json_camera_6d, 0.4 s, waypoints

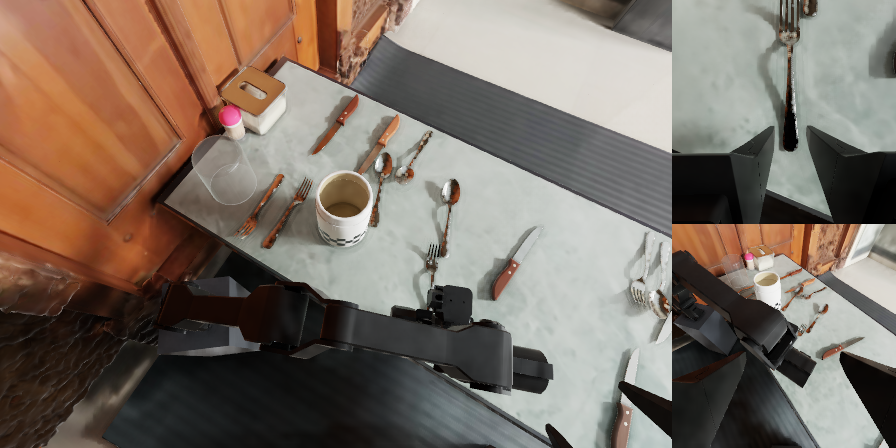R 250 184 328, -32 -41 86, 91 -38 16, 86. L 186 183 646, 4 -2 100, 99 15 -4, 29. Camera 710, 0 -37 -93
{"right": {"position": [0.250, 0.184, 0.328], "rotation": [-0.259, -0.833, -0.490, 0.913, -0.377, 0.158], "gripper": 0.086}, "left": {"position": [0.186, 0.183, 0.646], "rotation": [0.151, -0.988, -0.022, 0.988, 0.152, -0.038], "gripper": 0.029}}

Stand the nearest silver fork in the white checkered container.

{"right": {"position": [0.249, 0.184, 0.328], "rotation": [-0.259, -0.833, -0.489, 0.913, -0.376, 0.159], "gripper": 0.086}, "left": {"position": [0.187, 0.194, 0.677], "rotation": [0.139, -0.990, -0.022, 0.989, 0.140, -0.036], "gripper": 0.028}}
